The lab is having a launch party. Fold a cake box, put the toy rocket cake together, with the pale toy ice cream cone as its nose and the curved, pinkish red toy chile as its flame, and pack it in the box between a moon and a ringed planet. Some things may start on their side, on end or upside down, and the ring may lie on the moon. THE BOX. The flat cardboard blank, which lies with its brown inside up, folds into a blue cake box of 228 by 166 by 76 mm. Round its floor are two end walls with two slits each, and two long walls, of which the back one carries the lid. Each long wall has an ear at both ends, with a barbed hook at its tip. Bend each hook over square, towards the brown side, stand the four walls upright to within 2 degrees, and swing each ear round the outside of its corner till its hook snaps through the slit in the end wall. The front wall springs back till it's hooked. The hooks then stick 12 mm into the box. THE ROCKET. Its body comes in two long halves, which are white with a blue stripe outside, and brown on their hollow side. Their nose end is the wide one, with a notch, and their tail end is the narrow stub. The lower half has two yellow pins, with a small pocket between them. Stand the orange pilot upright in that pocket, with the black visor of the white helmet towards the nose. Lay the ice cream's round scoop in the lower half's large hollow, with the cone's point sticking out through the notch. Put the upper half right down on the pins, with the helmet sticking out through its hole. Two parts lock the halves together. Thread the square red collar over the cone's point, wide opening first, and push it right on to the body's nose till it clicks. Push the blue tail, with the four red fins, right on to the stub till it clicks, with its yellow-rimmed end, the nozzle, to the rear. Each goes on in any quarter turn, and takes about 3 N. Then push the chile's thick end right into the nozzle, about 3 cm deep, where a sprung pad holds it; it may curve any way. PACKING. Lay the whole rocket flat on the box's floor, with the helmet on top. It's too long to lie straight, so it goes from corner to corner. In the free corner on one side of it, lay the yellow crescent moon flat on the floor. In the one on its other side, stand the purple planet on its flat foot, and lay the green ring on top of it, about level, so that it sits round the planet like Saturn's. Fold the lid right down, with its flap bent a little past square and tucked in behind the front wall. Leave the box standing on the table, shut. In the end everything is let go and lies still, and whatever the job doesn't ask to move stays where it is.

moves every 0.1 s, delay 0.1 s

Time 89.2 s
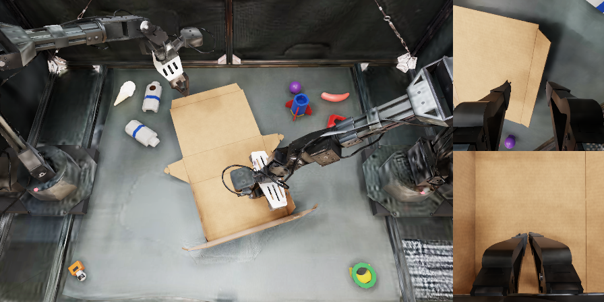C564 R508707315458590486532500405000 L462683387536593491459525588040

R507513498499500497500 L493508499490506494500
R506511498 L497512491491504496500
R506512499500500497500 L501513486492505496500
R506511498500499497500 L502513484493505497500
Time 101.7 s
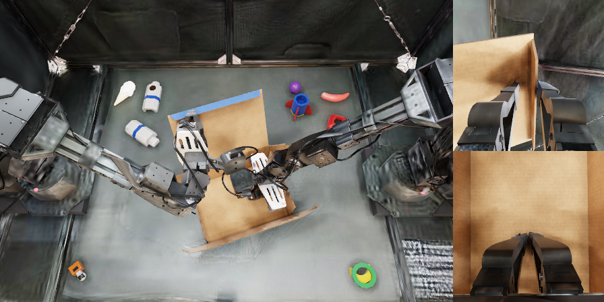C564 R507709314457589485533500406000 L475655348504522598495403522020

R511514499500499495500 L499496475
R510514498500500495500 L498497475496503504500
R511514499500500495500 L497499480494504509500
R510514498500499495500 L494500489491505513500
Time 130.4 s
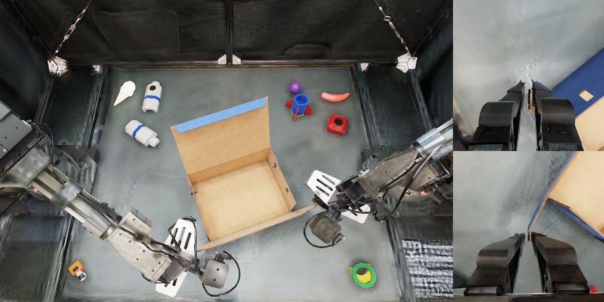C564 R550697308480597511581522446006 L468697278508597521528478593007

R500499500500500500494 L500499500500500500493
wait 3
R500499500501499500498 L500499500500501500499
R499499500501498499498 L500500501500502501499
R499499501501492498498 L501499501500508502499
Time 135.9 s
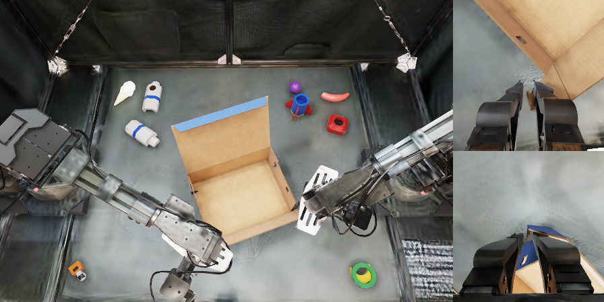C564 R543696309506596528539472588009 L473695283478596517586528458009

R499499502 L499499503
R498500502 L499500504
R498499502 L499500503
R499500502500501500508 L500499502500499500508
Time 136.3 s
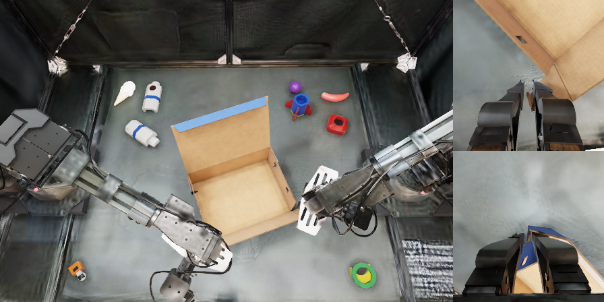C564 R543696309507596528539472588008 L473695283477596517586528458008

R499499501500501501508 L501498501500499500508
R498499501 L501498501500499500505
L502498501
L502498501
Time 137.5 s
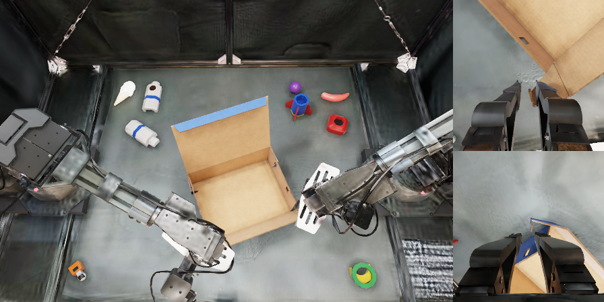C564 R542690309507596528541472587015 L474690283476596518586529459015

R500483492499501501500 L504481496499497498500
R498491495500507504500 L504490498500492496500
R498496496501513507500 L503495500501486495500
R497499496501515509500 L503498501500483494508
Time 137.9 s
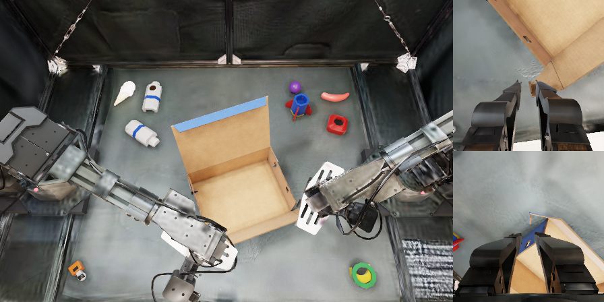C564 R541686307506596528548473583015 L475685282478596516590527466015

R496500497501515510500 L502500502500482494508
R497501498501516510500 L501502504500481494507
R499502498501516509500 L501502504500481494500
R500502498501516509500 L500502503500480495506
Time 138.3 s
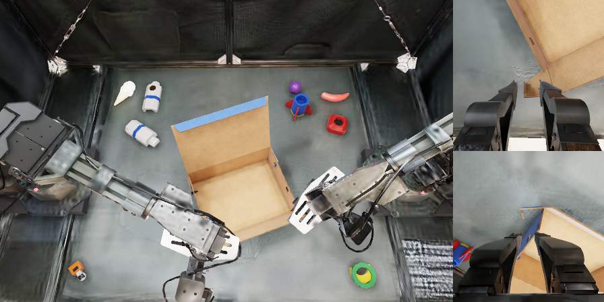C564 R539685307499596528569480570015 L476685283482598512597519488025

R500502498500516509500 L500502503500480495505
R500503498500515509500 L500502503500481495506
R500503498499516509500 L500502503499481495500
R500503497499516509500 L500503502499481495505
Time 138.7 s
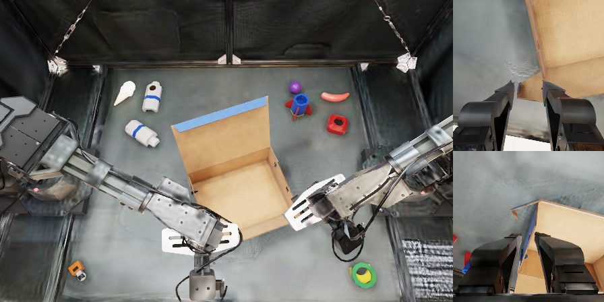C564 R537686306493595529586491550015 L477685283486599508598512517033

R500502497499516510500 L500502503499481495500
R500502497498515510500 L500502503499480495506
R500502496498515510500 L500502503499480496500
R500503496497516509505 L500502502498481496506
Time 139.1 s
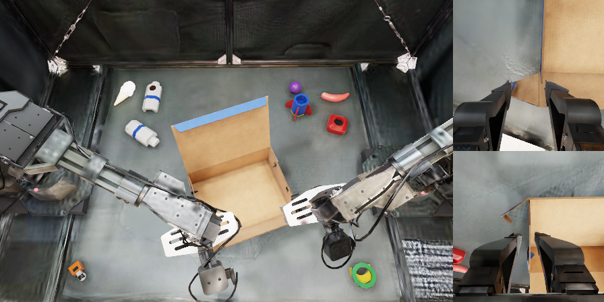C564 R536686306488595529595502532015 L477686284490599505592507538038

R500503495497516509505 L500502503498481496500
R500503496497515509500 L500501503498480496505
R500502495496515510500 L500502503498480496500
R500502494496515510500 L500503503498481496505
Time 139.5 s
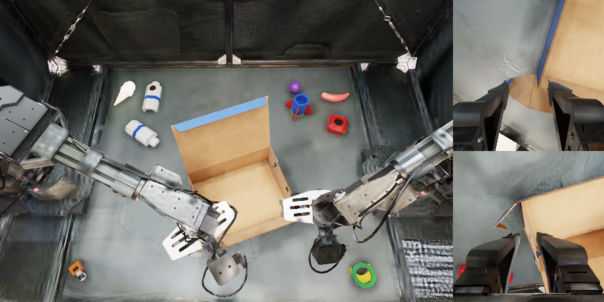C564 R535686305483594529598515509020 L478686285495600501580503560045

R500502494495515510500 L500503503498483497500
R500502494495515509500 L499503502499488498500
R500502494494515509500 L500502501499493499500
R500502494494515509500 L499502501500497499500
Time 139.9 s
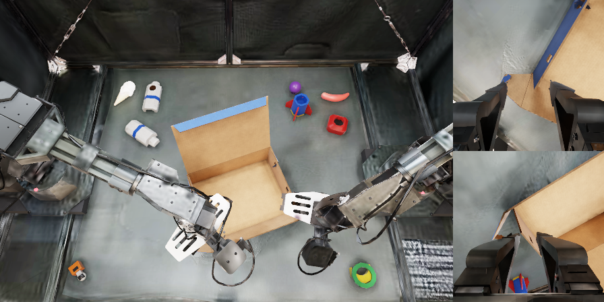C564 R534687304477593528595528487020 L478686285498600499567502575048

R500502494494515510500 L500501501
R500502493493515510500
R500502493493515509500
R500501493493515509500
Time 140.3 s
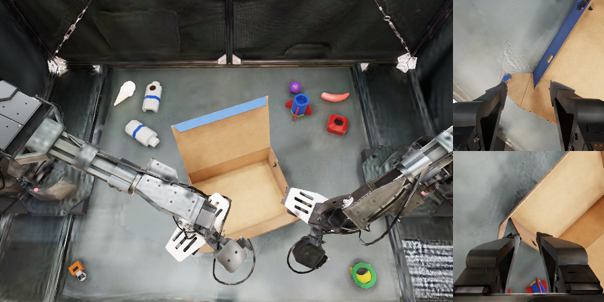C564 R533687302471592526586537464020 L478686285499600499565502576048

R500501493492515509500
R501502492492514509500
R501502491491514509500 L499502500
R500502491491514508500
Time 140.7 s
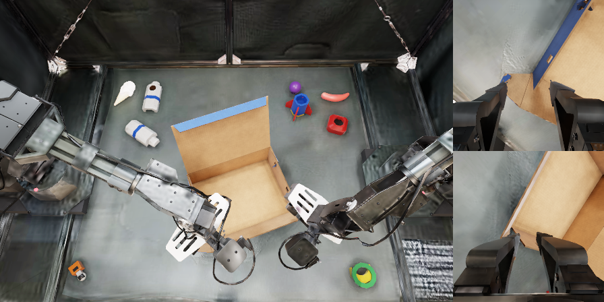C564 R532688300466591524571542443020 L478686285499600499565502576048

R500501491491514508500
R501502491491514508505
R501501491490514508505
R501501491490514508500
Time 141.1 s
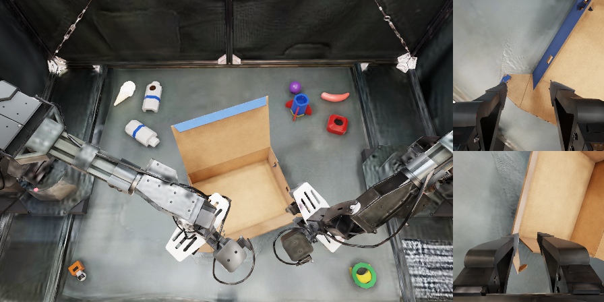C564 R531688298461589521553541425023 L478687286499600499565502576048

R501501490489514507500
R502501491491510506500
R502501493493507505500
R503501496497503503500
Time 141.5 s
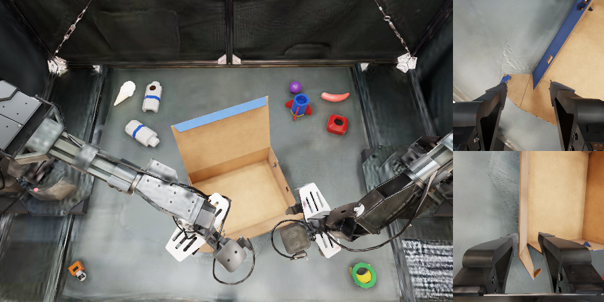C564 R530688295456588517535535413024 L478687286499600499565502576048

R503501497
R503501498
R503501498
R503501498
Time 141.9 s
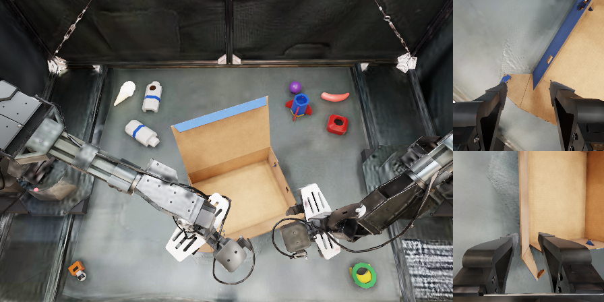C564 R530688295455588517532534412024 L478687286499600499565502576048

R503501498
R503501499
hold
hold
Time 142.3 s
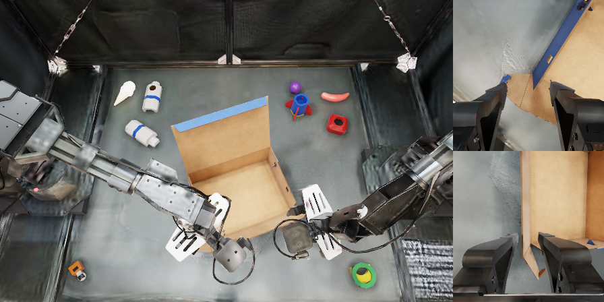C564 R531688294455588517533534412024 L478687286499600499565502576048

hold
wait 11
R499503498503500501500
R500507497507501502500
R498513497509500502500
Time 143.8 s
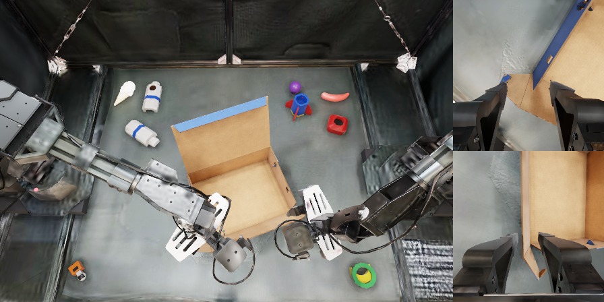C564 R531689294454587518532536412024 L478687286499600499565502576048

R495516497509499502500
R490517501506500501500
R488516503
R488514502
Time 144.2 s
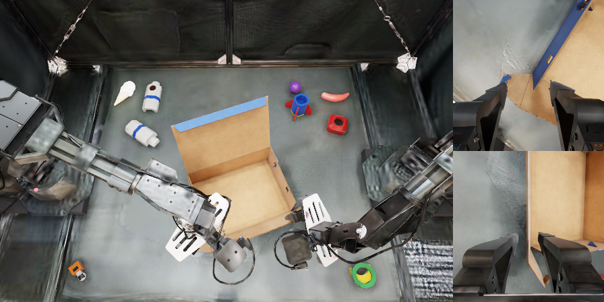C564 R530694294452584525532544416024 L478687286499600499565502576048

R489512504
R491507503
R494504502
R495501501499501501485
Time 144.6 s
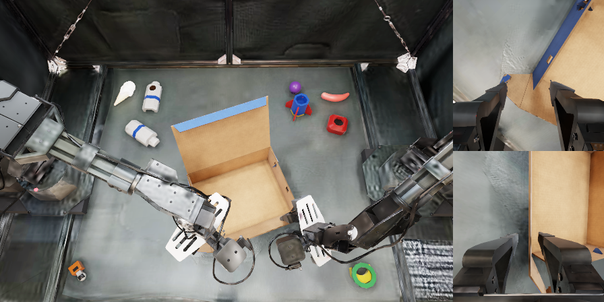C564 R528697294452584526532544416024 L478687286499600499565502576048

R496501501500501500485
R497501502500501500492
R497501502
R497500502
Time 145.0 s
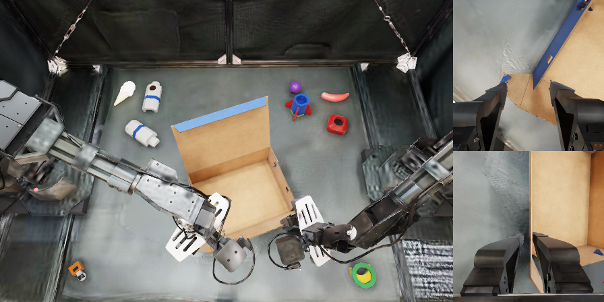C564 R528698294452584525532544416010 L478687286499600499565502576048

R498499500
R499499500500500500495
R499500500500500500495
hold
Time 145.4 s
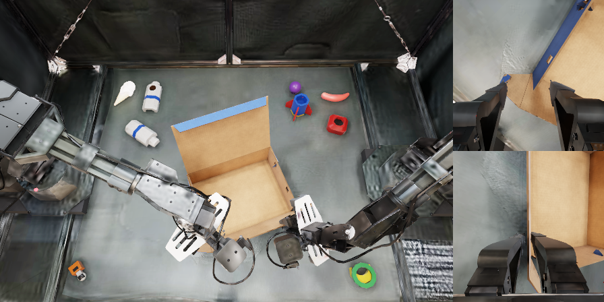C564 R527698294452584525532544416004 L478687286499600499565502576048

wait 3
R500500500499500500496
R500500500
R499499504494500498500
R498499506489500496498
R498499509484501494498
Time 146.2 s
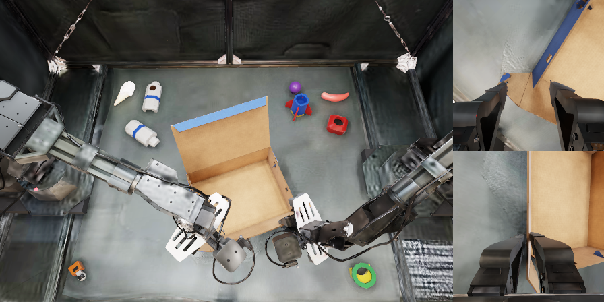C564 R526697295453585522533541415003 L478687286499600499565502576048

R500499510481501493498
R500499510481502494498
R501500508483502495498
R503501505488502496498
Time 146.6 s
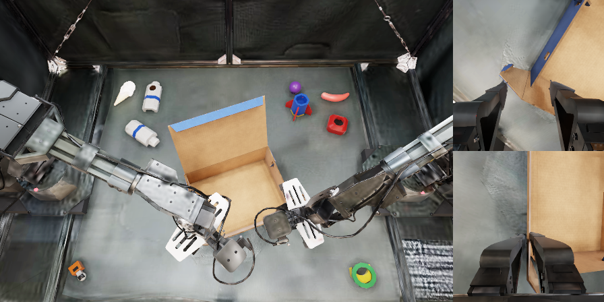C564 R524696298459591504536520409002 L478687286499600499565502576048

R503502505489502496498
R503502506488501495498
R504502505489502496498
R504503504491503496498
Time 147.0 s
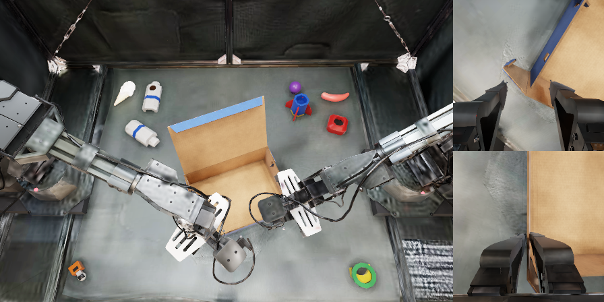C564 R524696300463593491537506407002 L478687286499600499565502576048

R504503503492502496498
R504503502494501497498
R505503500496502498498
R505504499
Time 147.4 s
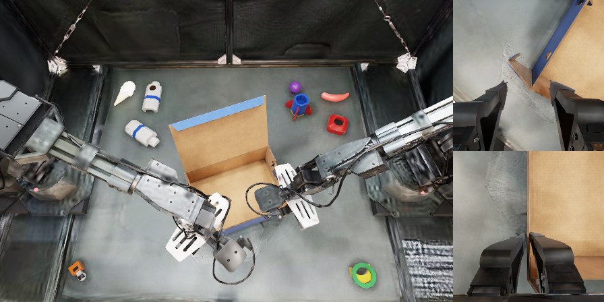C564 R523696301465592484536498407002 L478687286499600499565502576048

R505503498
R505503498
R505503499
R504503499
R503502499
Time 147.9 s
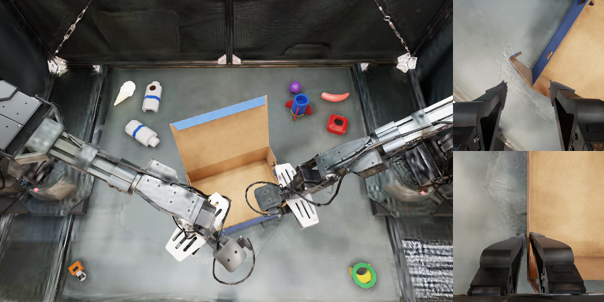C564 R523696301465592484535497406002 L478687286499600499565502576048

R504503499
R504503499
R504503499
R503503499 L497503502
R503502499 L495507503
R504503499 L496515504500501500500
R503502499 L497521504
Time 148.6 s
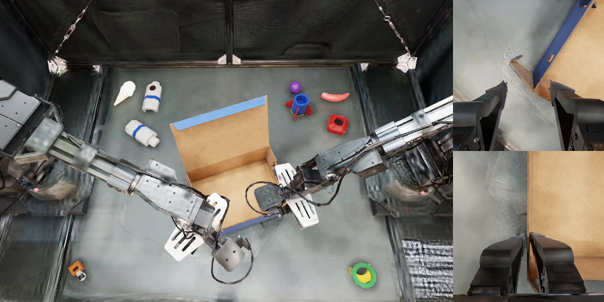C564 R523696301465592484535497406002 L477688286499600499565502576048

R503502499 L499524503
R503502499 L499524503
R504502499 L499521503
R503502499 L499517504
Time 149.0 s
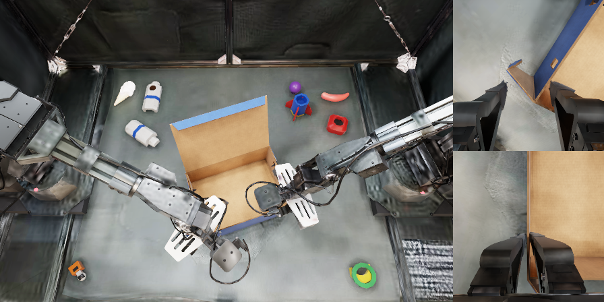C564 R523696301465592484535497406002 L477694286500600498566501575048

R503502499 L499515504
R503502499 L499513505501501502494
R504503499 L499509505501501502494
R504503499 L500508506501502501490
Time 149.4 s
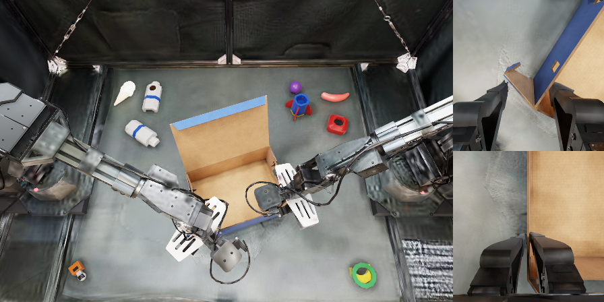C564 R523696301465592484535497406002 L477696286500600498566501575045

R503502499 L500508507501503501493
R504502498 L499507507501506502490
R503502499 L499507506501510502493
R503502499 L498507506501512502490
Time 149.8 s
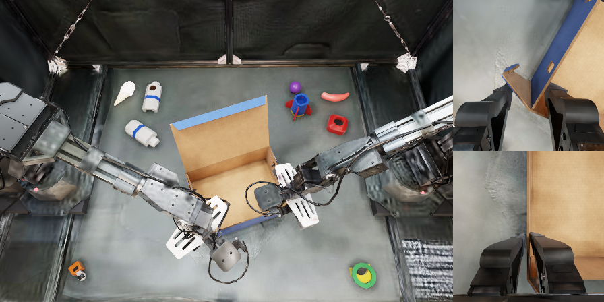C564 R523696301465592484535497406002 L477697287500600498571501571033

R503502499 L498507507501513502493
R504502499 L498506507501514502490
R503502499 L499505507501514501493
R503502499 L499505507501514501490
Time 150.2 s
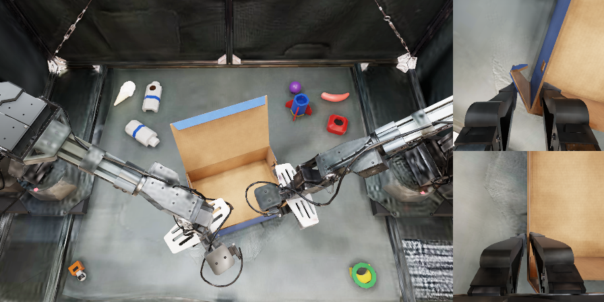C564 R523696301465592484535497406002 L477697289500600499582501557022

R504503499 L499505507501514501493
R503502499 L500503506500513501492
R503502499 L501502505500511501495
R503502499 L500503505500509501495
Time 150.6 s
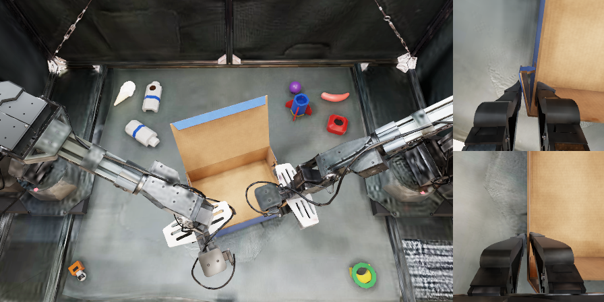C564 R523696301465592484534497406002 L478697290500600499592501539011

R503502499 L500504505501508502500
R502502499 L500502504501505501500
R503502499 L500503504501503501500
R503502499 L500503503500501501493
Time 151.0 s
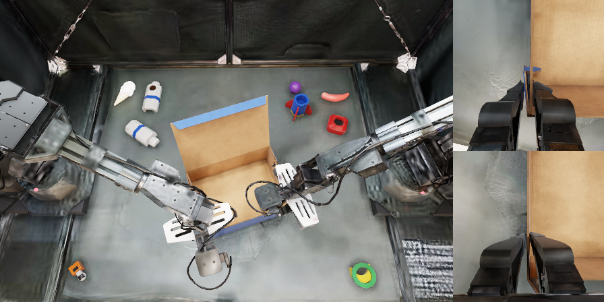C564 R523696301465592484534496406002 L478697290500600499594501533007

R503502499 L499503503500500501493
R503502499 L499502502
R503502499 L498504502
R503502499 L498503502
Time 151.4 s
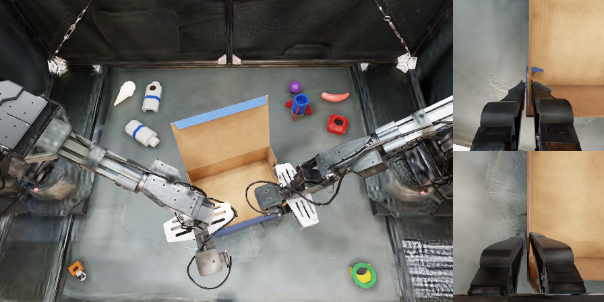C564 R523696301465592484534496406002 L478697290500600499595501532005

R503502499 L499502502
R503502499 L499503502
R503502499 L499502502
R503502499 L499502501
R503502499 L499502502
R503502499 L499502502
R503502499 L499502502
R503502499 L499503502
R503502499 L499502502
R503502499 L499502502
R503502499501499499514 L499502501
R503502499501499499507 L499502502
R501501499 L499503502
R498499499 L499502501
R498499499 L499502501
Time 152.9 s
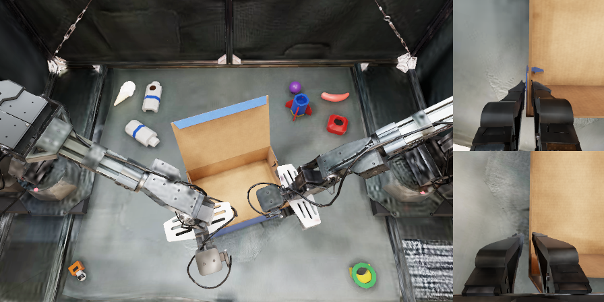C564 R525697301467593484535496406008 L478697291500600499595501532005

R498498500 L499502501
R498499499 L499502501
R498499499500500500511
R498498500500500500511 L499502500
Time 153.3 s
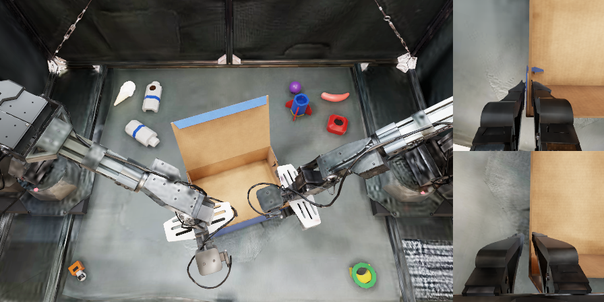C564 R525697301467593484535497406010 L478697291500600499595501532005

R498499500500500500506
R497498500 L499502501
R497498500
R498499501
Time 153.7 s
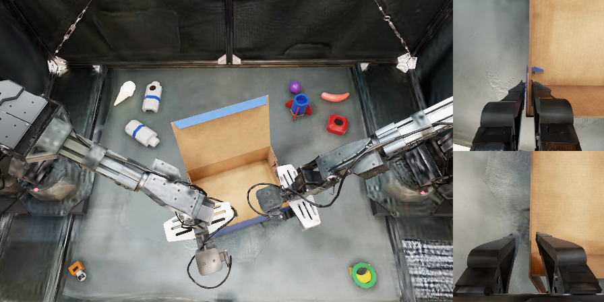C564 R525697301467593484535497406018 L478697291499600499595501532005

hold
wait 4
R502496501
R503492501 L499502501
R506483503 L499502500
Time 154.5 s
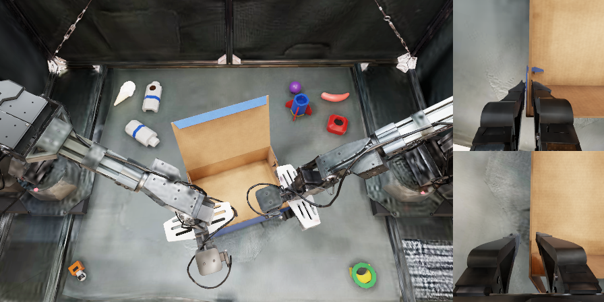C564 R525697301468593484535496406018 L478697291499600499595501532005

R507474504
R507477504502495500506 L499502501
R507483505504490499506
R506490505506486499506
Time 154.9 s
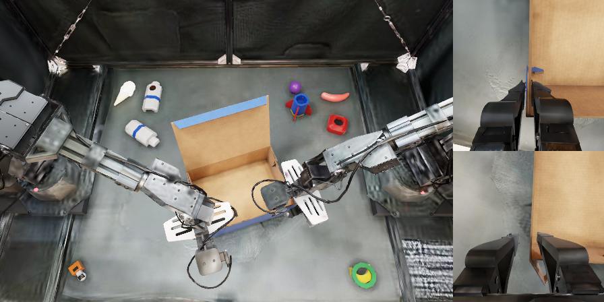C564 R528691301469594484539497408022 L478697291499600499595501532005

R506495505507484498500
R505497504508482497506
R505497505508481497500
R506499505507481496506
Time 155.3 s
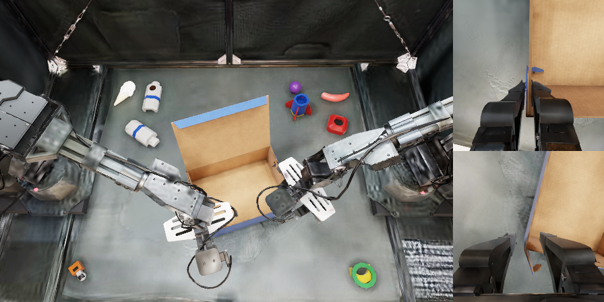C564 R530689303476596487558503419030 L478698291499600499595501532005

R506499505507482495500
R506500505507482495505
R506499506507481495500
R506499505506481495505
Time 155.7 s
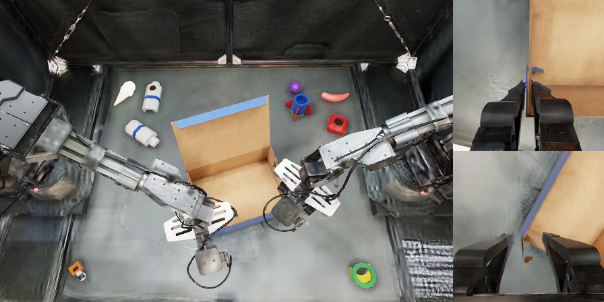C564 R532689305484598490576506436036 L478698291499600499595501532005

R506499505506481495500 L499502500
R506498506506481494506
R507498506506482494500
R507498506505481494506
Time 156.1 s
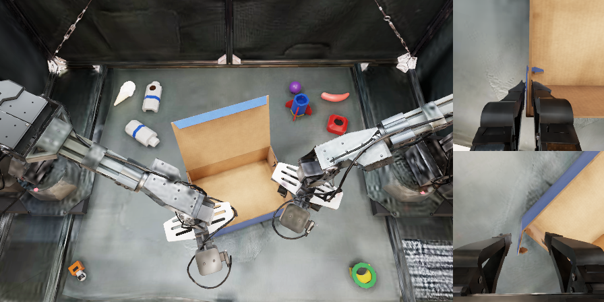C564 R534688307493600494590504457043 L478698291499600499595501532005

R507498506505481494500
R505503504504485495500
R505509503503489496500 L499502501
R503518501501494497500
